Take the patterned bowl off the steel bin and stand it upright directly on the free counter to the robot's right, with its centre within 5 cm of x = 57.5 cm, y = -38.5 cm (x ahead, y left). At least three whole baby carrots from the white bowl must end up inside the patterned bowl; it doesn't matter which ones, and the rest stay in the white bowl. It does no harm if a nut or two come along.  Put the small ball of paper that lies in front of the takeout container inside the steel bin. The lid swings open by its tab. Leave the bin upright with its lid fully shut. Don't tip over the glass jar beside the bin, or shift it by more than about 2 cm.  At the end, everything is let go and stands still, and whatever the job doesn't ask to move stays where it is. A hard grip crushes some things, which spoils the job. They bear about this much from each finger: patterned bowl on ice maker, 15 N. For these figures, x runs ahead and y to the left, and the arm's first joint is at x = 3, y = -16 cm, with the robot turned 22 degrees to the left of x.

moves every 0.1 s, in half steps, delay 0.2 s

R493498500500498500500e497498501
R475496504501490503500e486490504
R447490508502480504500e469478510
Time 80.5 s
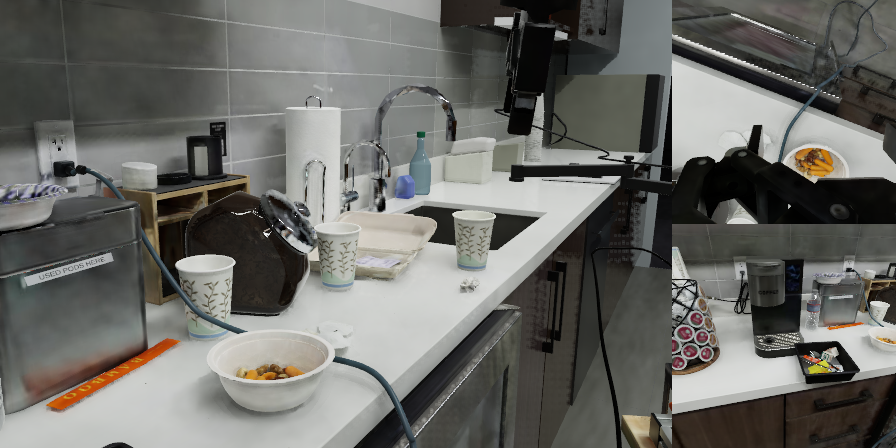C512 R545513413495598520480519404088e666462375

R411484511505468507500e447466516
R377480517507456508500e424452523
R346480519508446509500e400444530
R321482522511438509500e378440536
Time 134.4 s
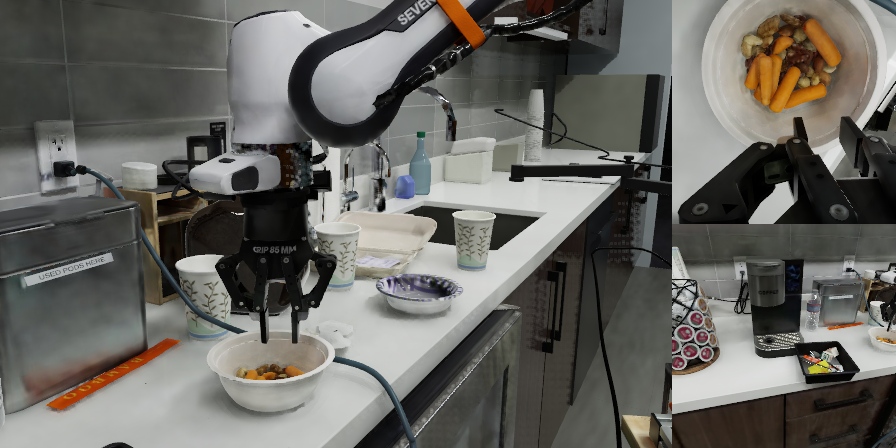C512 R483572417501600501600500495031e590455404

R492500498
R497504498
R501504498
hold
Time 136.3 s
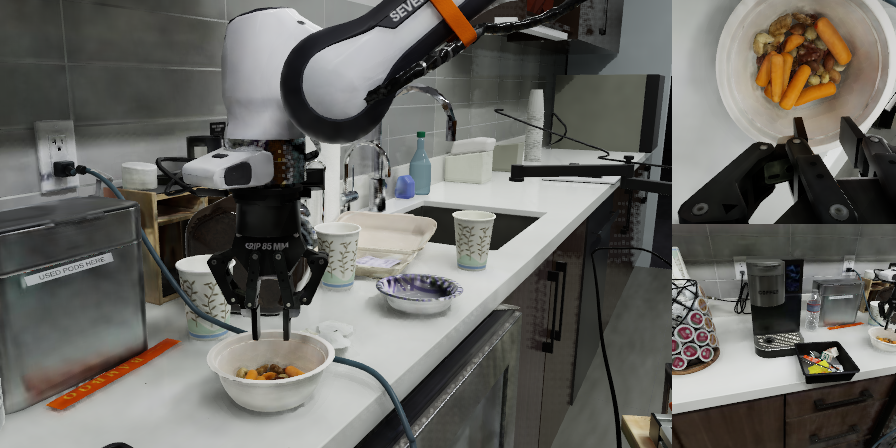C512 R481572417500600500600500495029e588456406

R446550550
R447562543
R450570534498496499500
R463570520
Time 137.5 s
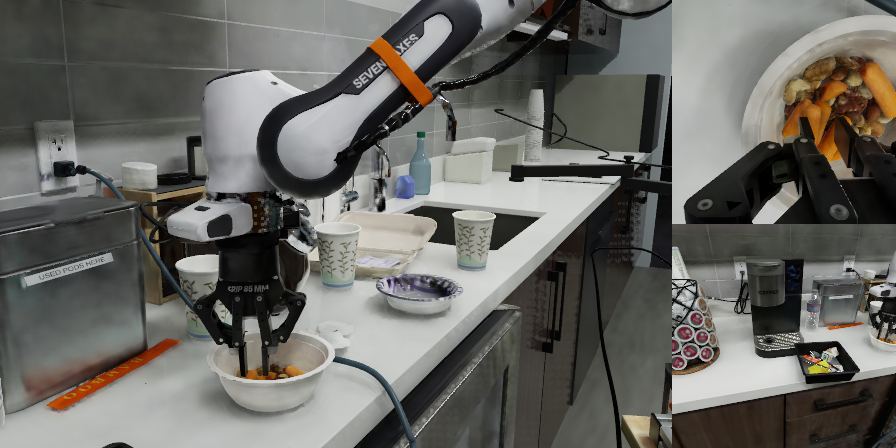C512 R475588425502600499600498500023e578466416

R485516503504504505500
R485516503504504505500
R485516503504504505500
R487516502502502504477
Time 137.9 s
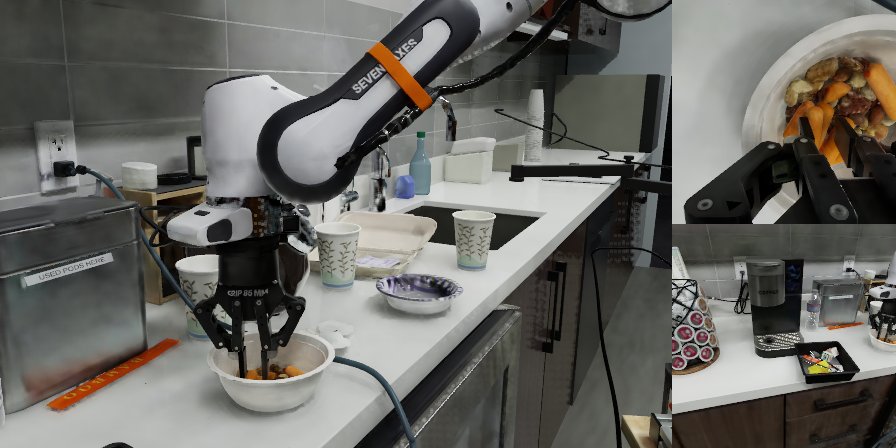C512 R474588425501600500600499499023e577466416

R493512500501502503477
R495506501499502502480
R497502501500500500489
R500502500500500500489
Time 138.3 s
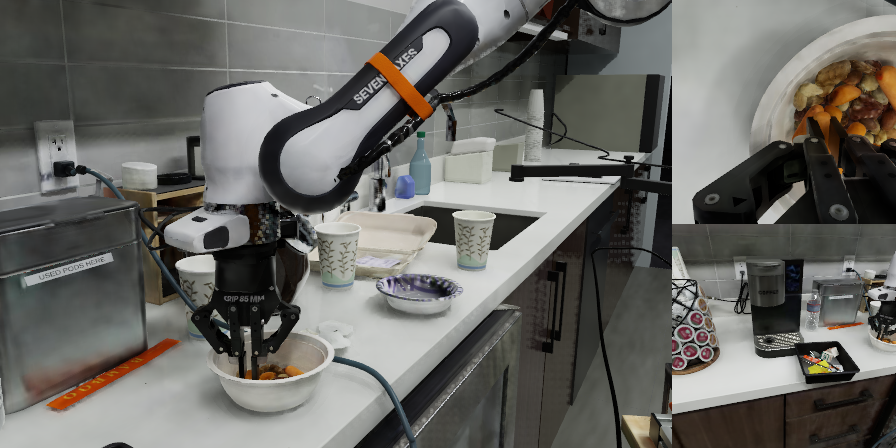C512 R473590425500600500600500498011e577467417

R500502500500500500489
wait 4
R500482500
R500464500
R500434500
R504406498
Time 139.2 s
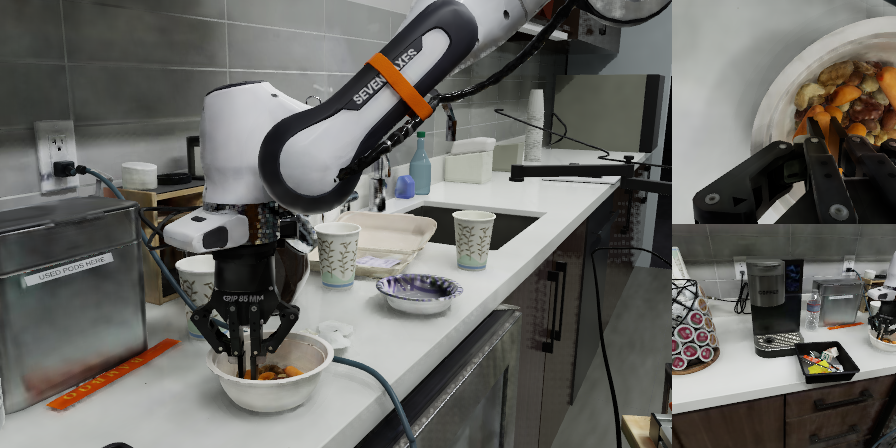C512 R472589426499600501600501498011e577467417

R512392495
R521386496
R526406494499496495490
R529428494499496495490
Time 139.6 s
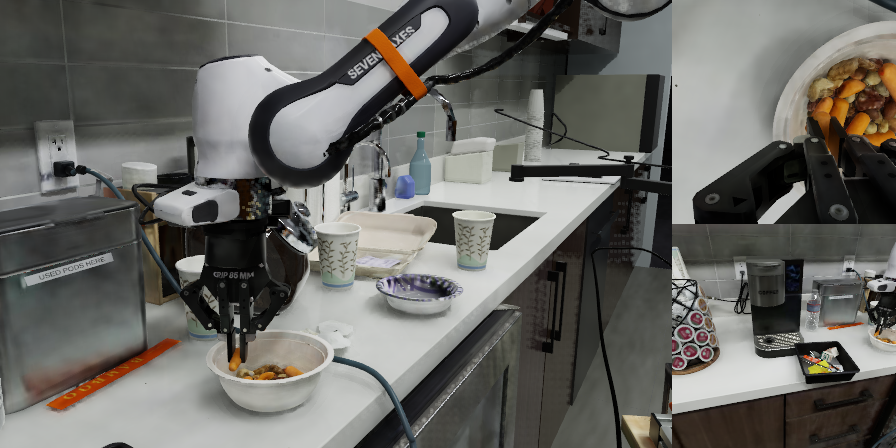C512 R469579426498600501600502496011e579465415

R527454493496496495490
R527470493496496495490
R526478494496496495490
R526480494496496495490
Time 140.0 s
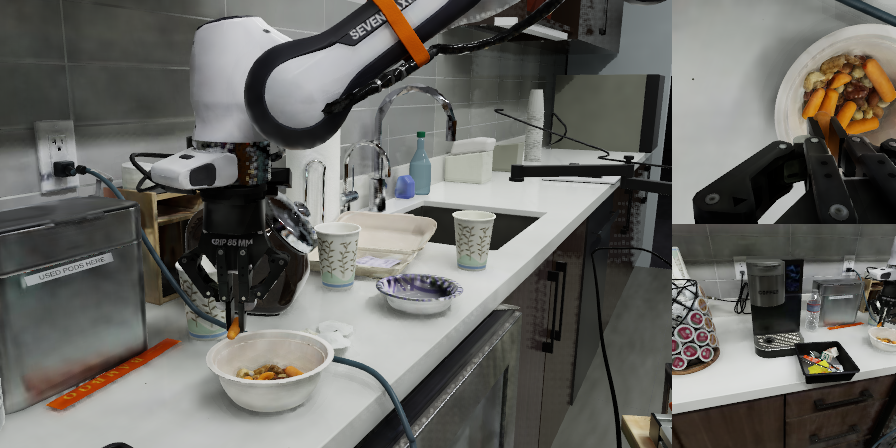C512 R469573426498600502600503496011e581462413

R526480492496494495490
R526480492496494495490
R522480494498496496490
R516484496
R513492498
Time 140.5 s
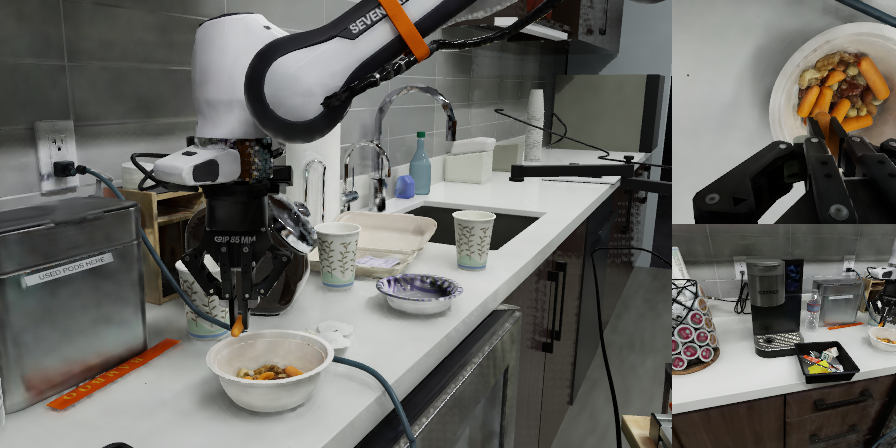C512 R471571426499600500600501498011e582462412

R508500498
R505504499
R500504500
R497502501
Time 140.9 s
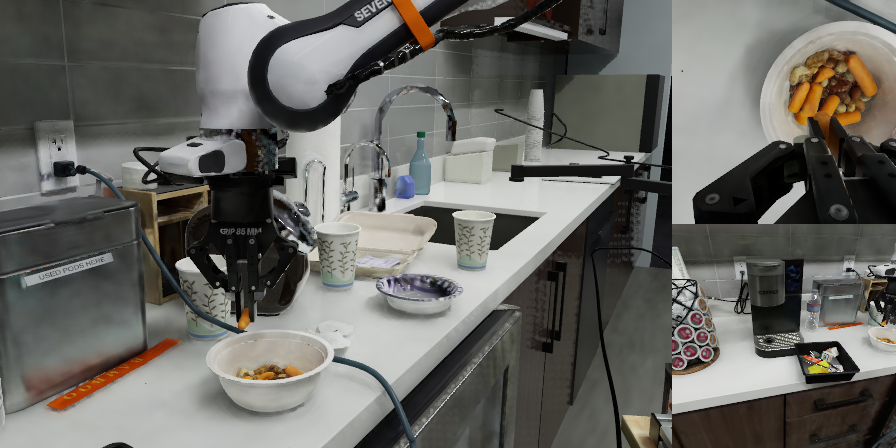C512 R473570425500600501600500498011e583461411

R495502501
R495500501
R493500500
R493500500
R493500500
R493500500
R493500500
R495500501
R496502500
R496502500
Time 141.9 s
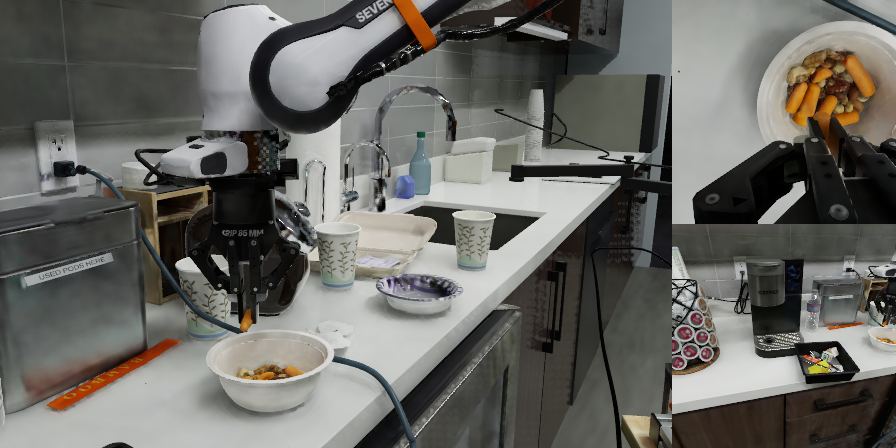C512 R473570426500600501600500498011e584460411

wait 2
R513500517498506499490
R529500533498510499490
R550498554500516500490
R568496567500518500490
R577494567503518499490
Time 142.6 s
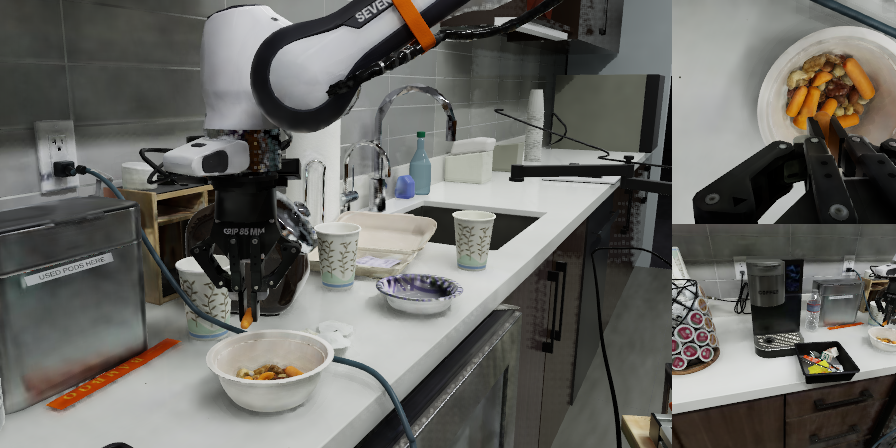C512 R475570430500600499600500493011e585460411

R582490566503520499490
R585488565504520500490
R586488563504520500490
R587490566505520499490
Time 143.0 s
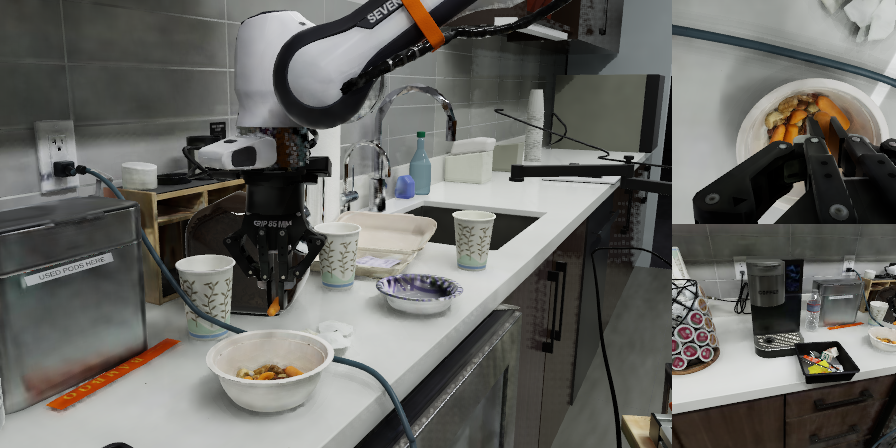C512 R483570440499600498599500483011e589458411

R585492565505520499490
R581494563503520499490
R581496563503520499490
R579498567503520499490
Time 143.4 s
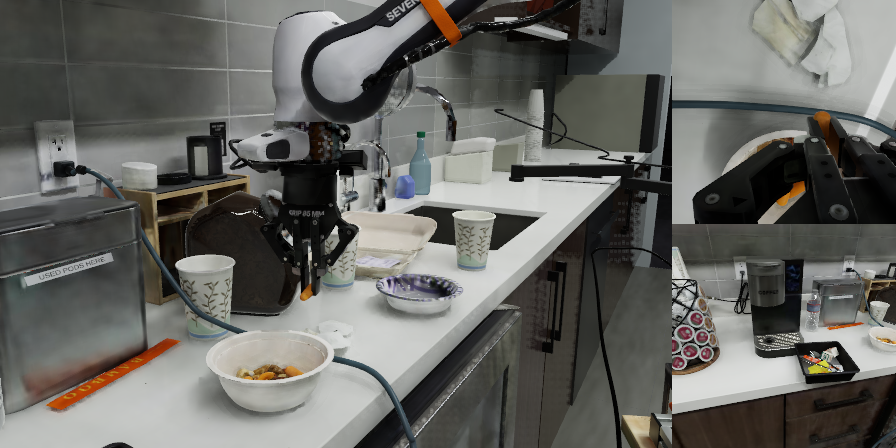C512 R493569451500600499596500472011e594455409

R576498565503520499490
R573500565503522499490
R573502565503522499490
R569504565502522501490
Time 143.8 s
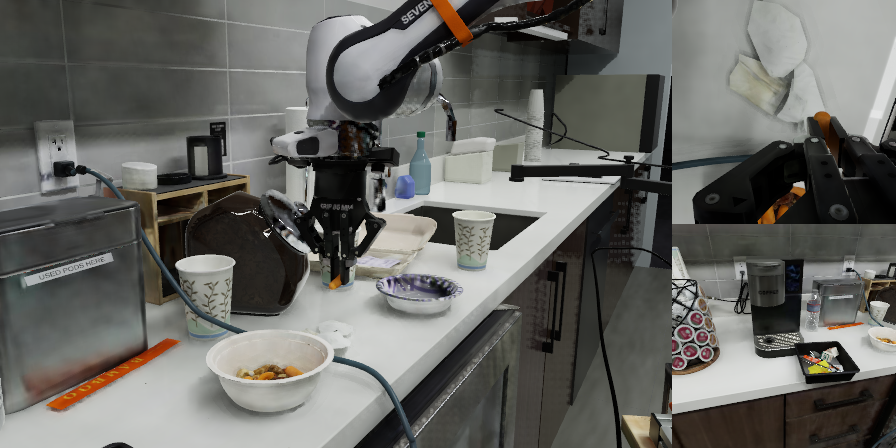C512 R503569463500600500592500461011e597454409

R568506567502524501490
R566508566502524501490
R564508565501524498490
R561512567501526498490
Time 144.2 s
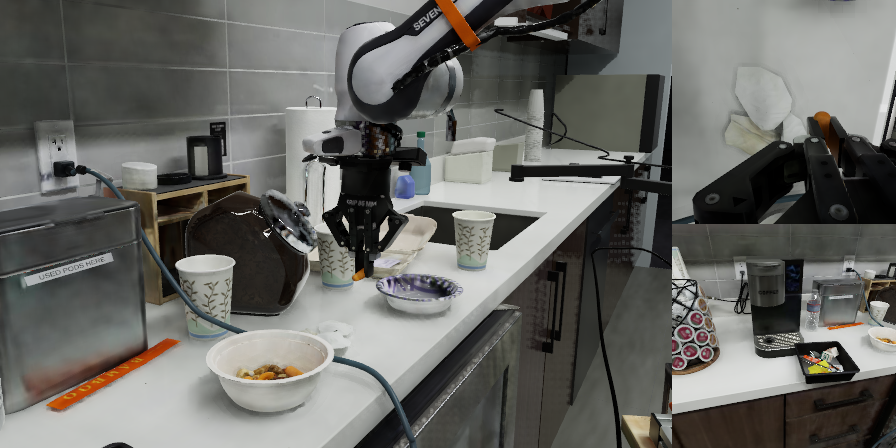C512 R513570476499600500586501449011e599454410

R556516567501528498490
R551520568500528500490
R546524573500528500490
R541528577498530499490
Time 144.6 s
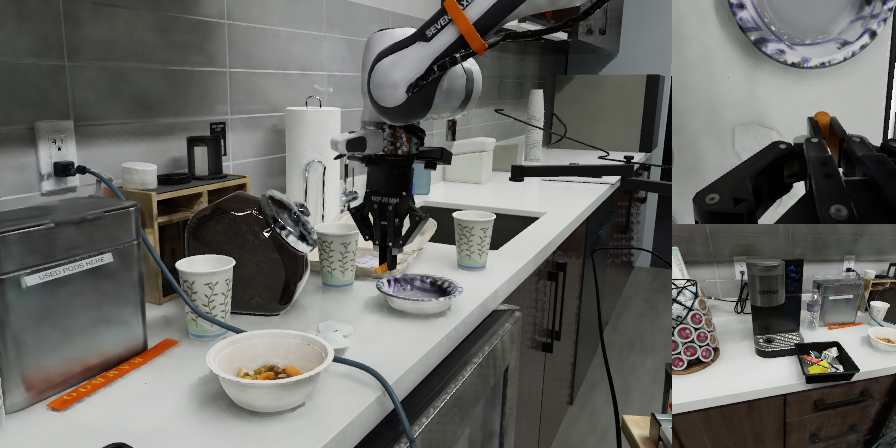C512 R522571486500600501580501440011e601454413

R537528577498530499490
R521524556498522499490
R517524551498520499490
R513522545501518498490
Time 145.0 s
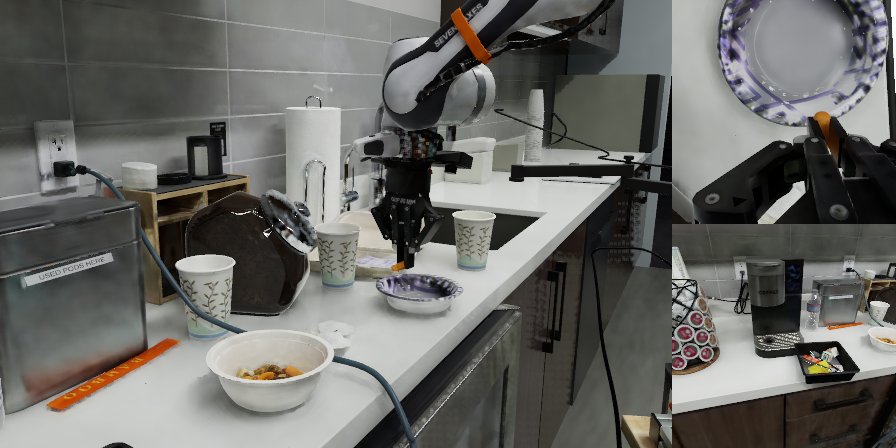C512 R529574497499600500572501430011e601456417

R513520545501518498490
R514518540501516498490
R513518538499514497490
R510516531500510496490
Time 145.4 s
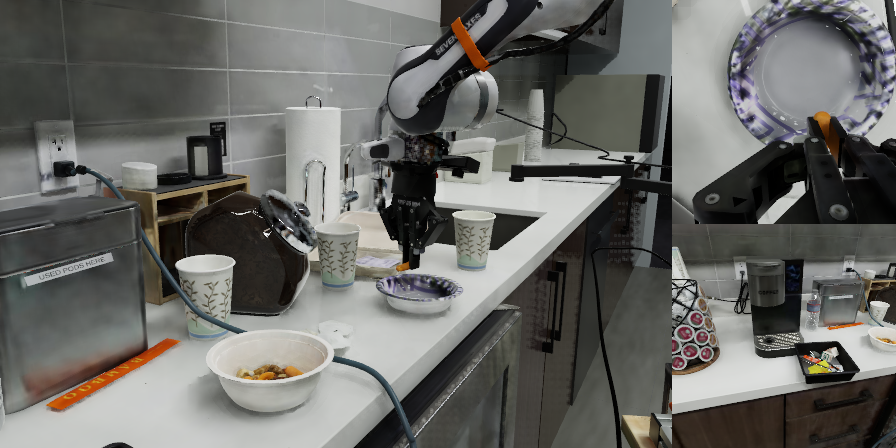C512 R531576503499600500566501425011e601457421

R508516526500510496490
R509514521500508496490
R509514521500508496490
R510514522500508496490
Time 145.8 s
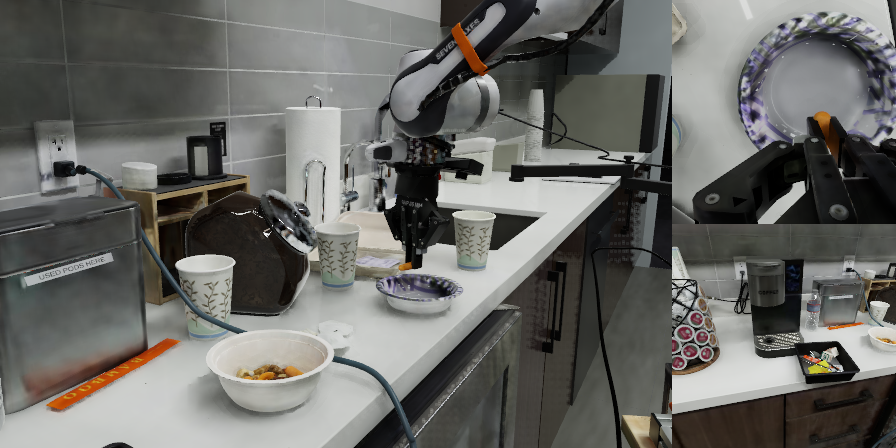C512 R533577506498600500563501422011e601459423

R510514519500508496490
R508512514500506496490
R506510510500504496490
R503510506
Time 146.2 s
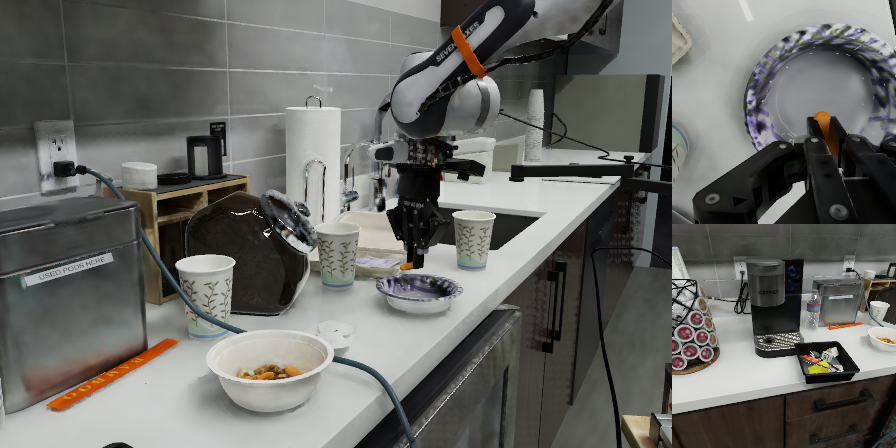C512 R534577509498600500561501421011e601459424

R504508505
R504510505
R504510505
R502508504
R502506501
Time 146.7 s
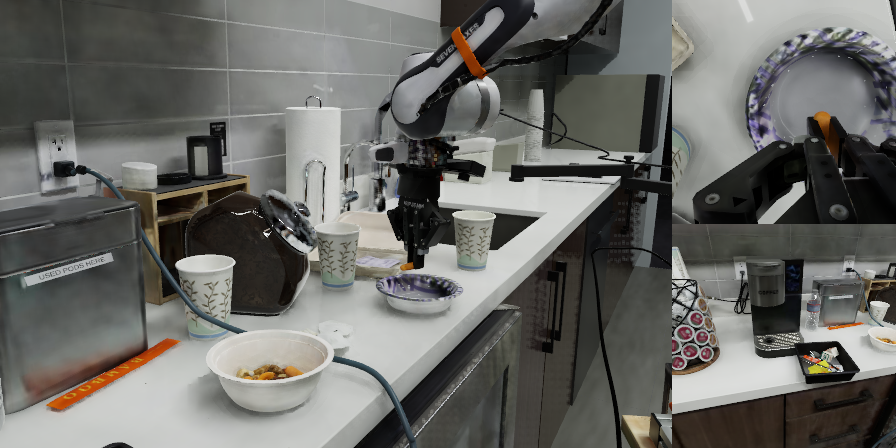C512 R534578509499600500560501420011e601460425

hold
hold
hold
R499498497
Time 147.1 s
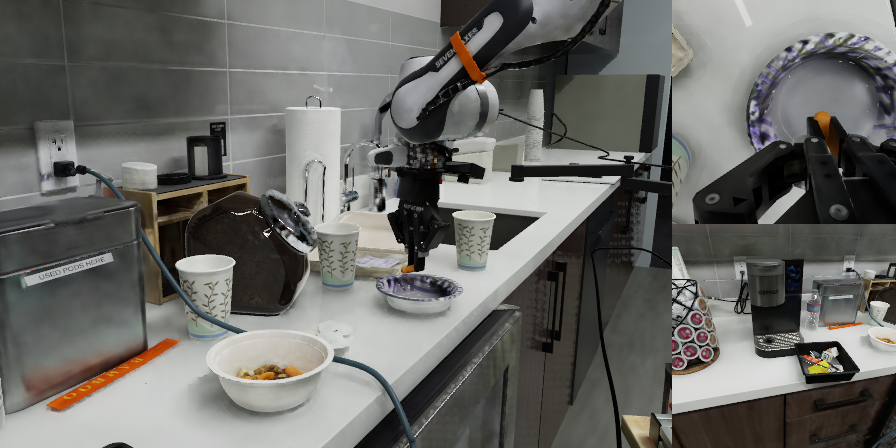C512 R534579510500600501560501420011e600460425

R500498496
R500498496
R500498496
hold
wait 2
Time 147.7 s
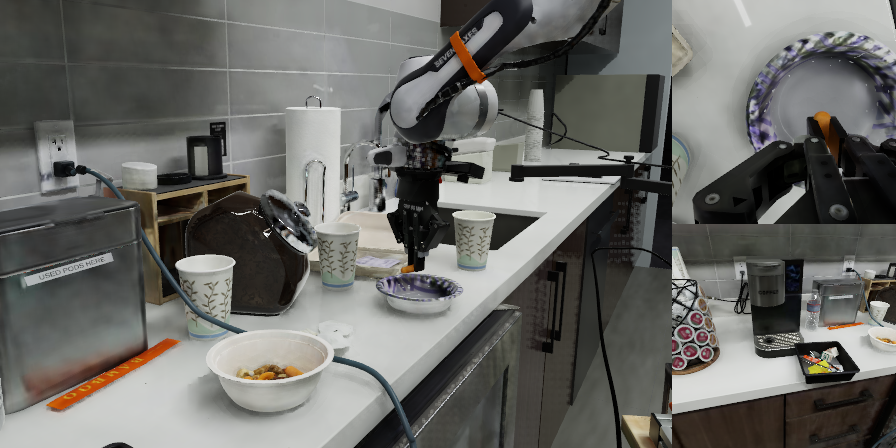C512 R534579510500600500560500420011e600461426

hold
R499516502
R497532505
R495548509
R493562512
R490562517
R489556519
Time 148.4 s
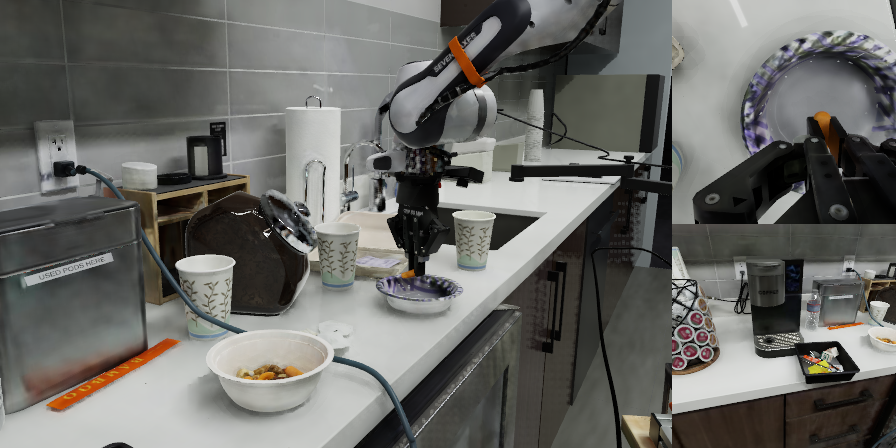C512 R534583509501600499560499420011e599462427

R491538520
R492522518
R493510517505500503521
R494504515505500503521
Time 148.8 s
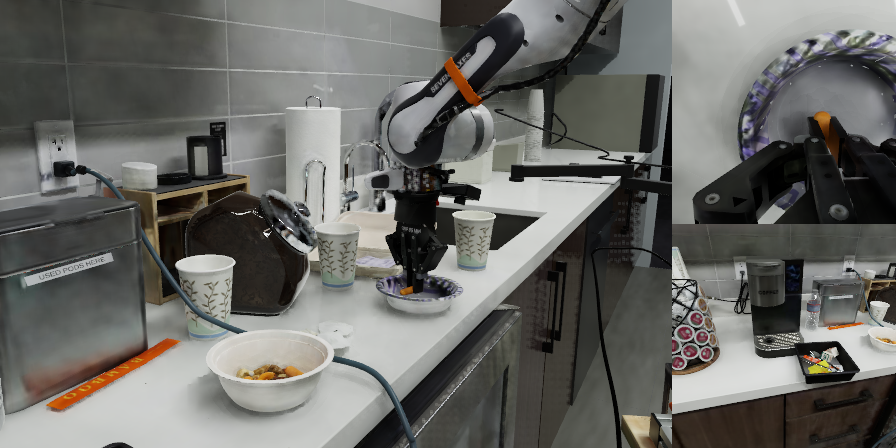C512 R534589510501600498560498420011e598464431

R495504513505500503520
R497506510503500502511
R500506504
R501506503
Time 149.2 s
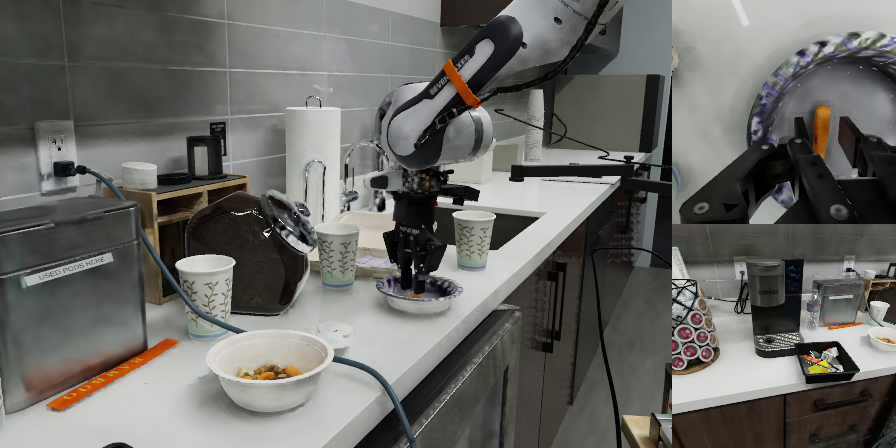C512 R533589511500600500560500420032e598465431

R500504500
hold
hold
hold
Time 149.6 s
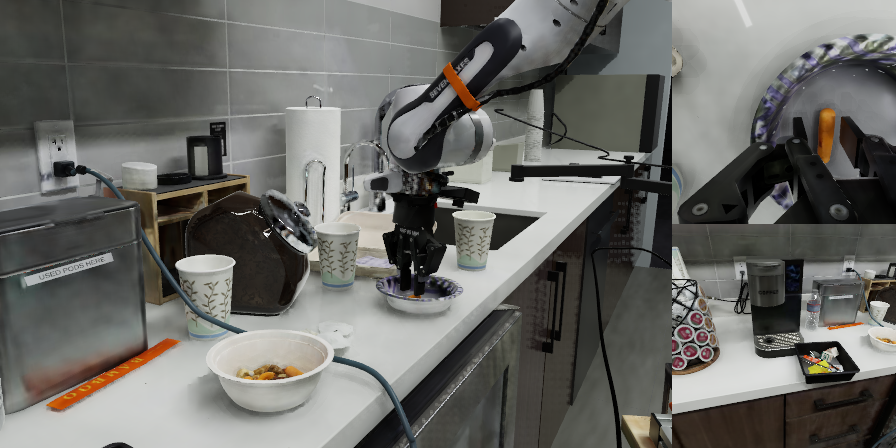C512 R533590512500600501560501420032e598465431

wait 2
R503480499
R503464499
R503442499
R505424496
R507426488
R507436483
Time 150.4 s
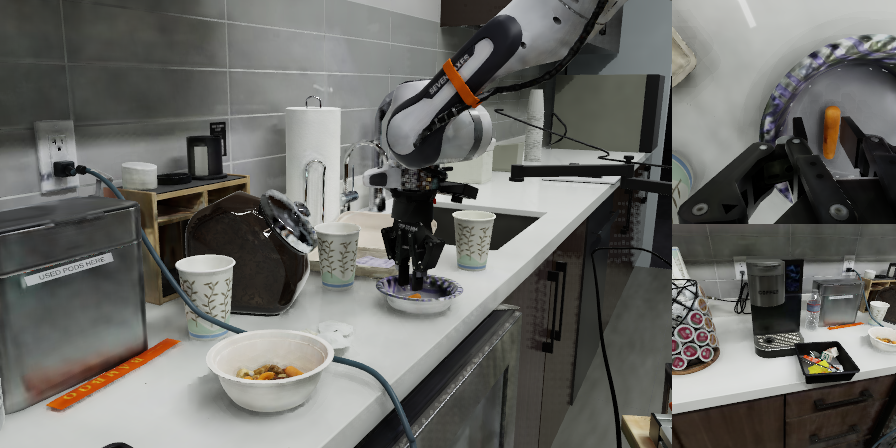C512 R532586513499600502560502420032e598464430

R507458481494500499500
R503476479493500500500
R502486480493500500500
R500490479493500500500
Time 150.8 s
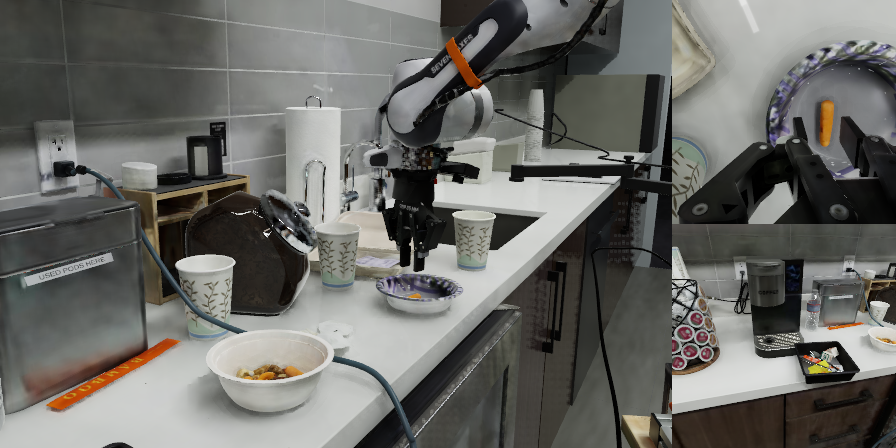C512 R533579514500600504560503420032e599462427

R500490479493500500500
R500490479493500500500
R500488484495500501500
R501490491
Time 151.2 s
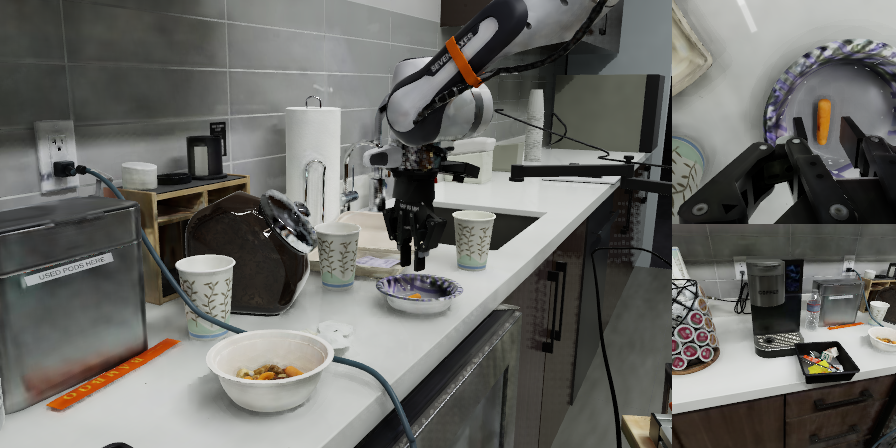C512 R533579513501600502559501420032e599462427

R502492497
R503496499
R504500500
R503502502
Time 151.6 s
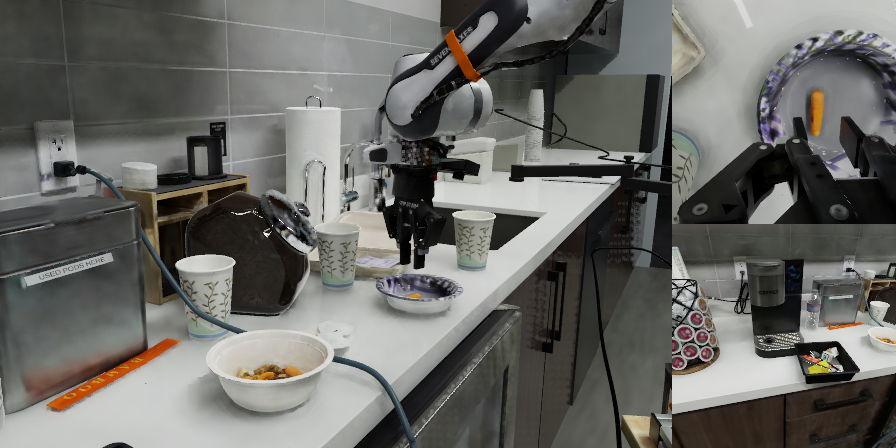C512 R532578511500600501559500419032e599461426

R503504502
hold
hold
R499504497
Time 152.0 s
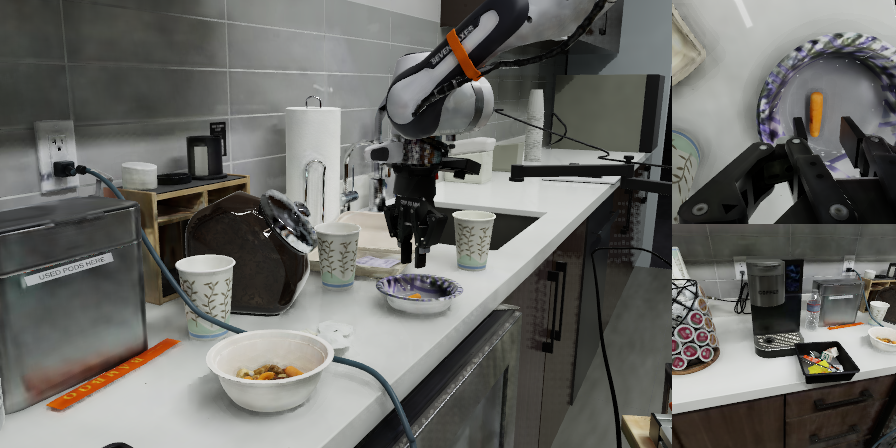C512 R533577512500600501560500420032e600461426

R499504497
hold
hold
hold
hold
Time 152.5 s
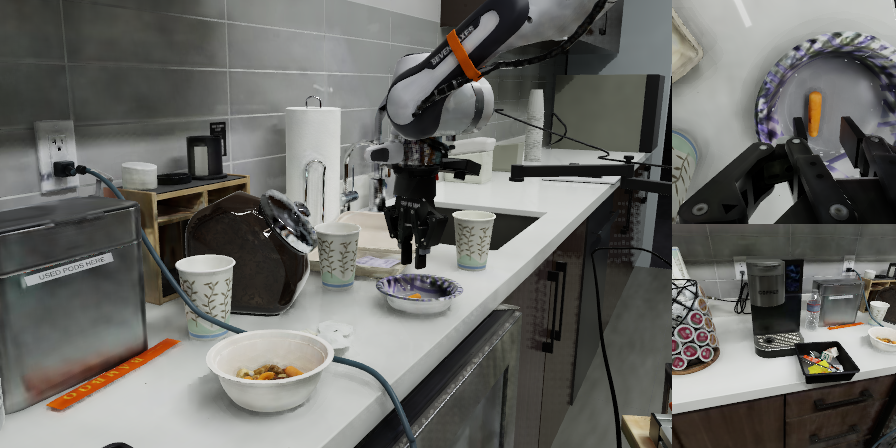C512 R533578511500600500560500420032e600461426

R488494477500496500500
R478488455500492500500
R467480430500488500500
R464472415502488501500
R465468408503486499500
R480472431503490499500
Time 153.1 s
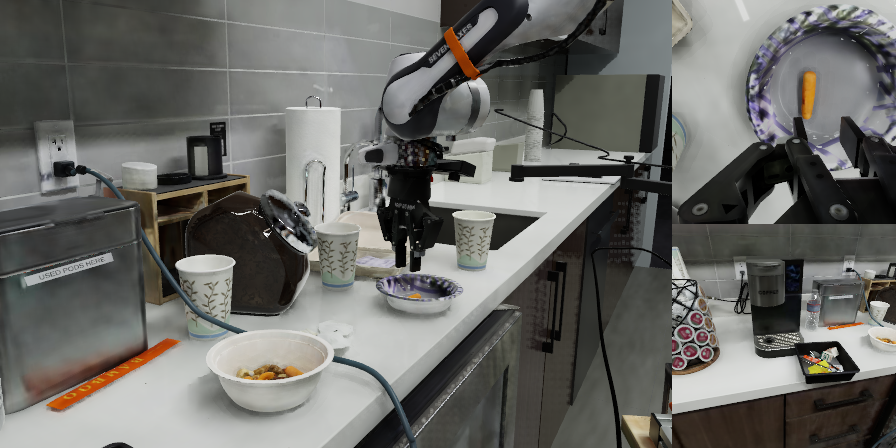C512 R528577504500600499563499423032e599459423

R479474432503490499500
R478476430503492499500
R470478420503490499500
R475480435503492499500
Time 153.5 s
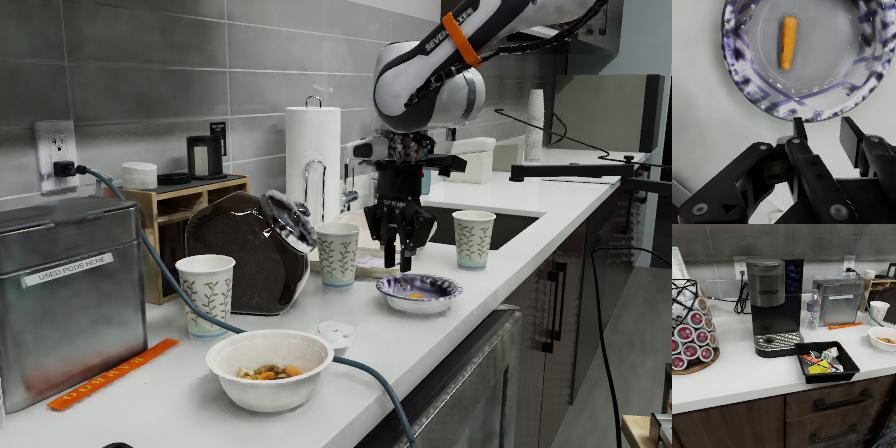C512 R524574493500600499568499427032e600456417

R472480433504492500500
R470480432504492500500
R463480423504492500500
R470482439
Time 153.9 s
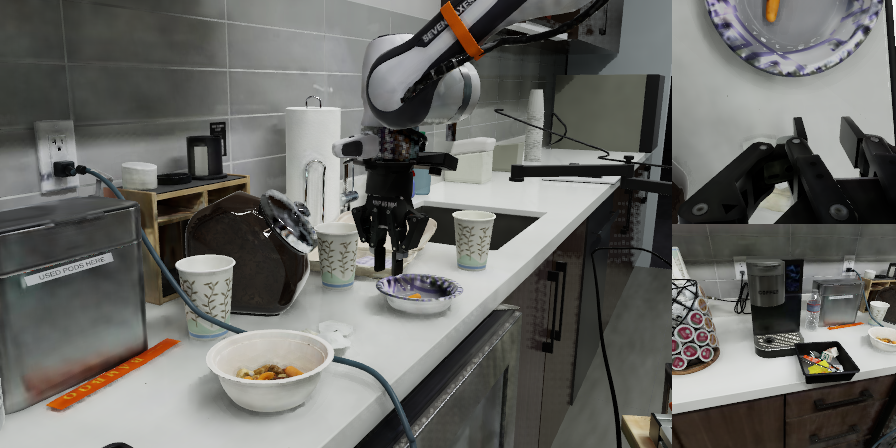C512 R519572482500600499573499431032e599454412

R465482436504496500500
R462482434503496502500
R455484426502494501500
R465486441
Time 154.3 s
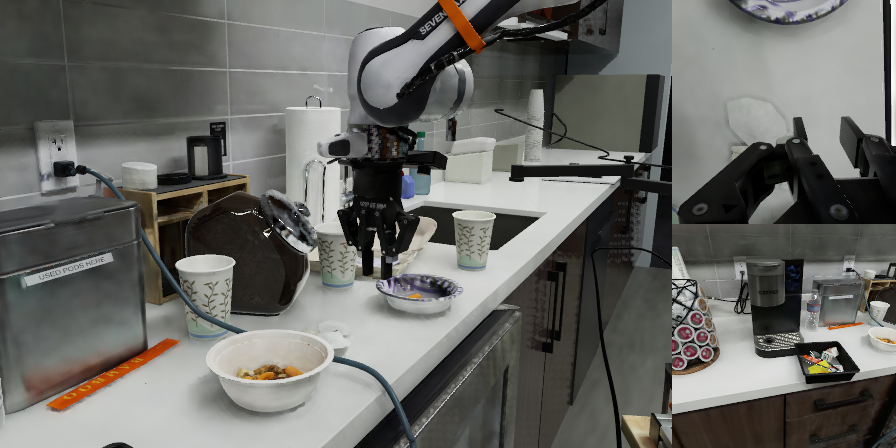C512 R513571472500600499577499436032e599453408

R463486440504496500500
R461486436504496500500
R454486427504496500500
R463488444
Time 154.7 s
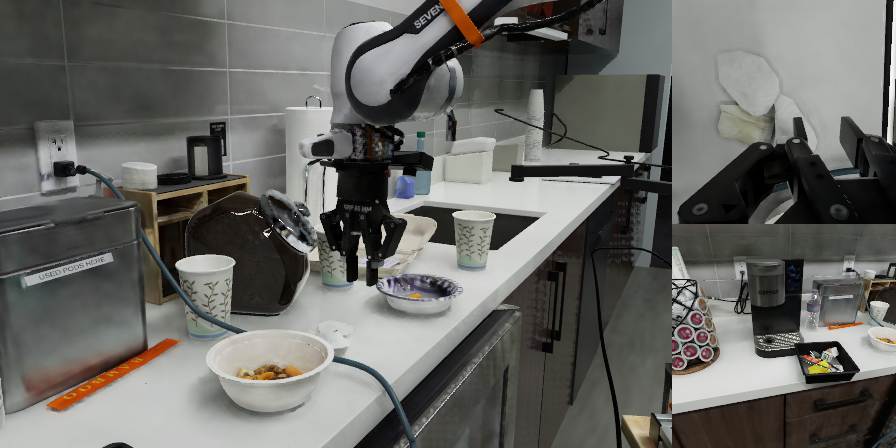C512 R507570462500600499580499440032e598453406

R461490443504496500500
R457490443504496500500
R450492434504494500500
R458492448
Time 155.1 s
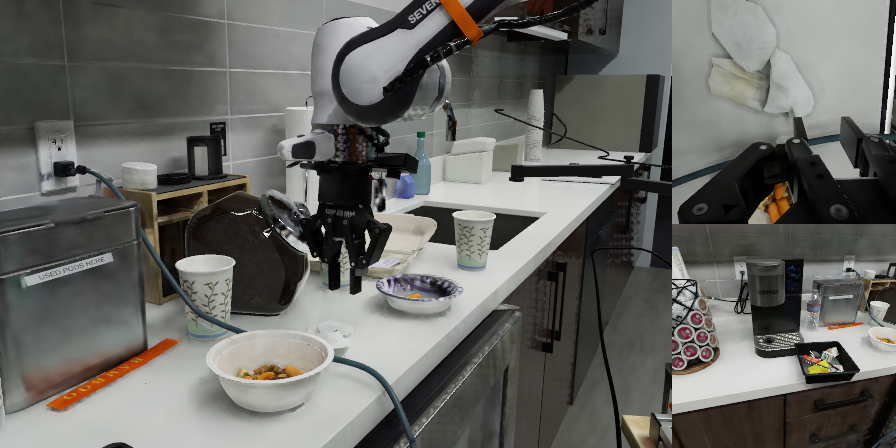C512 R501570452500600499582499443032e597453404

R453496450504496500500
R447498448504496500500
R436500442504496500500
R444502456
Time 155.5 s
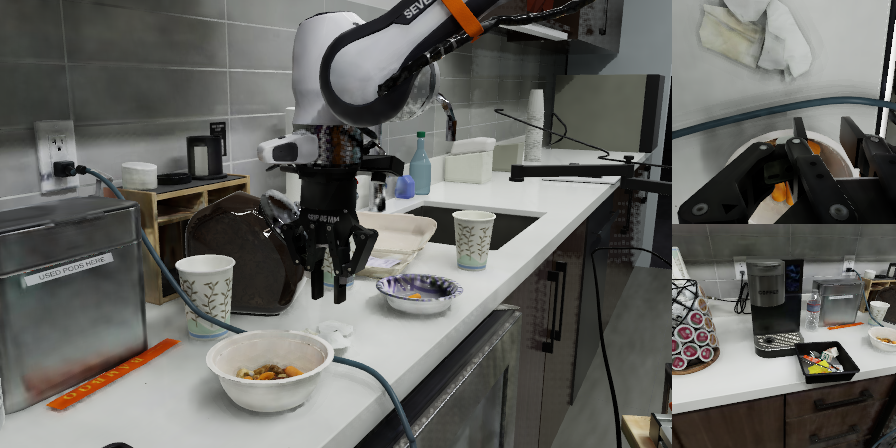C512 R496570441500600499585499447032e596453402

R438504455504496500500
R434506455504496500500
R430506450503496499500
R435506456503496499500
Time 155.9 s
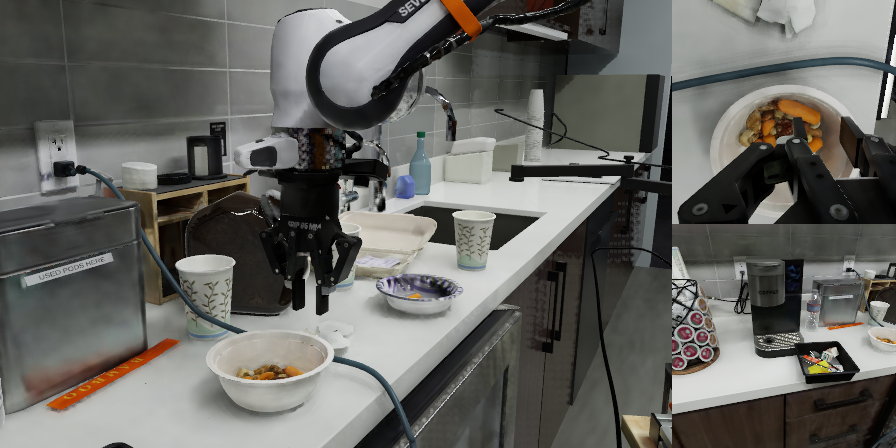C512 R490570432500600499587500450032e593454402

R442504464
R450504474503498499500
R456502479
R462502482
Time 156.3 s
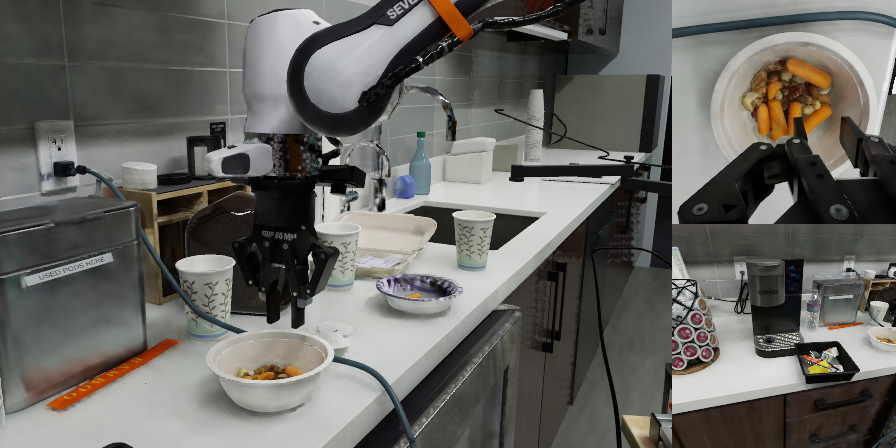C512 R483571424499600499588500453032e590455403

R464500486504500498500
R468500488
R472500493
R473500494
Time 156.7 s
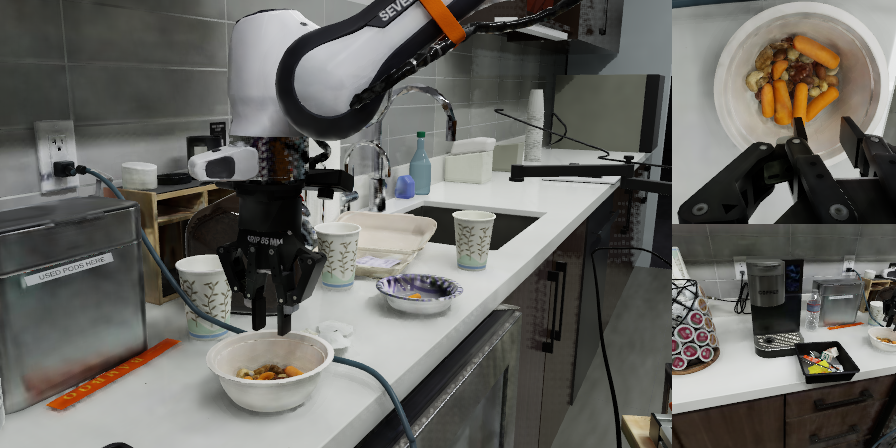C512 R480571421499600499589500455032e588456404

R473500494
R474500492504502498500
R477498496
R479498500
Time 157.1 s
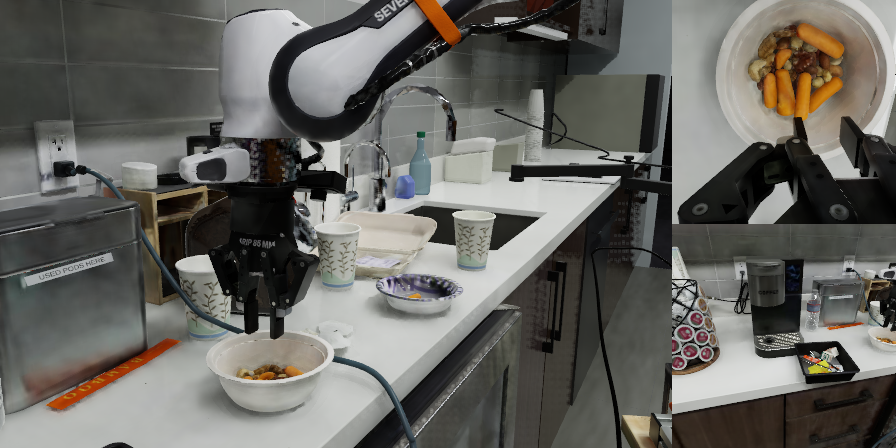C512 R478572419499600498589500455032e587457404

R484498504505502499500
R485498505505502499500
R485500505505504499500
R485500505504504498500
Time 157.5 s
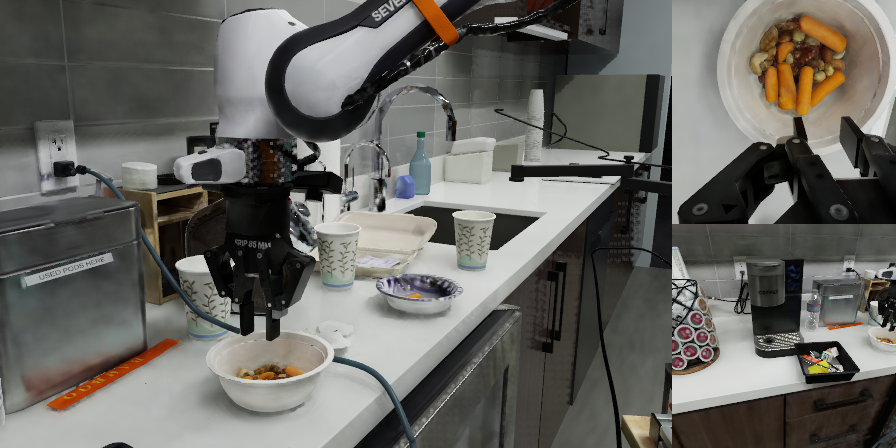C512 R477572418499600498590500456032e586457405

R488500505
R491500504
R494500506
R498500503
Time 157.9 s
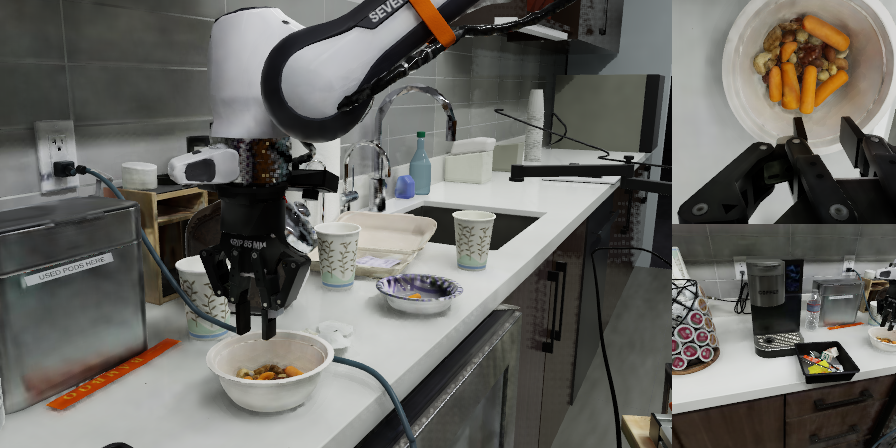C512 R476571418500600500589500455032e585458405

hold
hold
hold
hold
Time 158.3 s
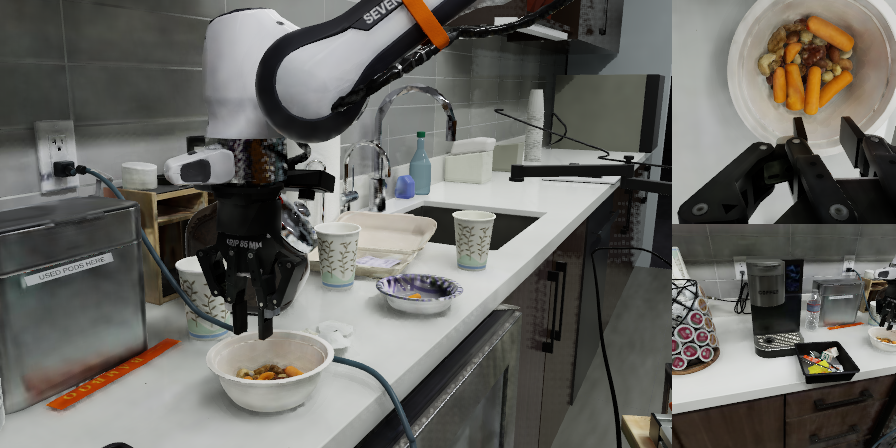C512 R475572419500600500589500454032e584458405

R505522499503500506492
R508546498507502511492
R508564498508502514495
R512572495506502513500
R507570495503500511500
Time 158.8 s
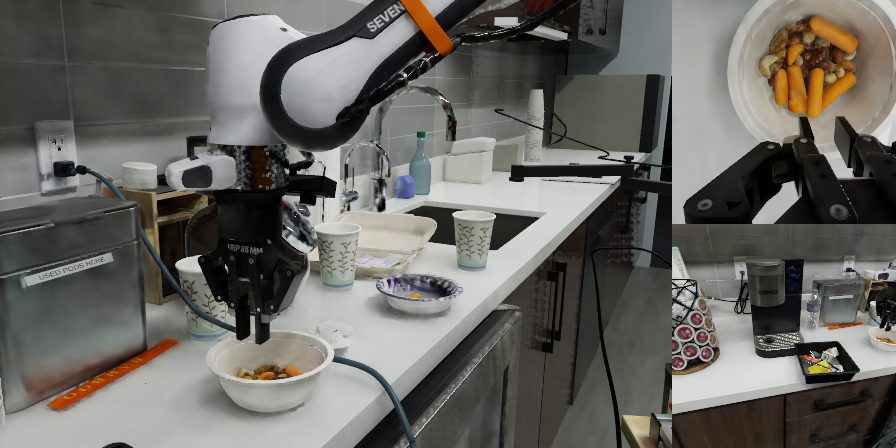C512 R475576419498600502589503454024e584459406

R503562499502500508500
R497552501500500507500
R496544500500500507500
R494538499
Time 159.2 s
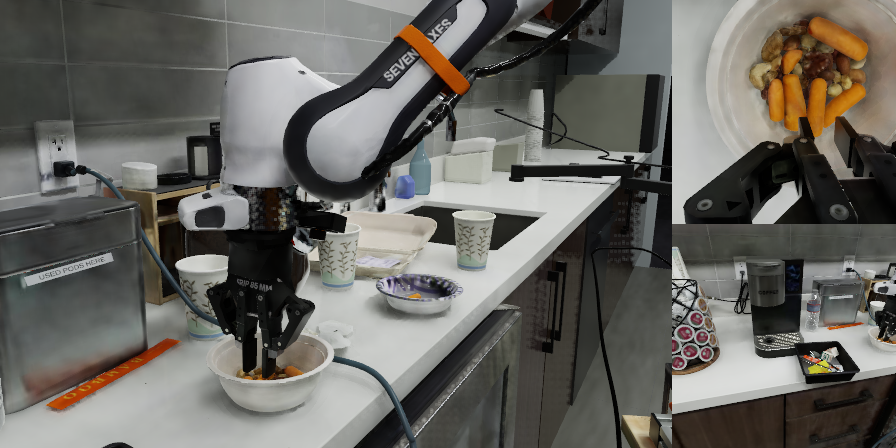C512 R477585419495600504588506454024e582460407

R497534498
R498524496
R498514496
R498508496
